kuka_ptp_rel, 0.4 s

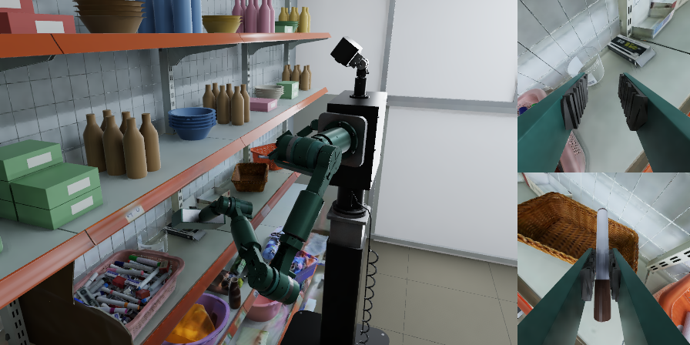R joints 89 -57 -63 -115 -127 -72 144, 459 -495 138, 73 35 -59, 59 -76 29, 15. L joints 87 48 -69 -121 -19 52 -8, 451 391 143, 71 -40 -59, -63 -73 -27, 32. Camera -225 1396 779, 35 -87 -34, -93 -37 0

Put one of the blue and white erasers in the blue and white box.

R: PTP_REL {A1 -1.10, A2 -0.11, A3 2.66, A4 0.65, A5 -0.40, A6 0.10, A7 1.93}
R: GRIP(0.0)
L: PTP_REL {A1 2.88, A2 0.02, A3 -3.35, A4 -0.03, A5 0.68, A6 0.14, A7 -2.28}
L: GRIP(31.6)
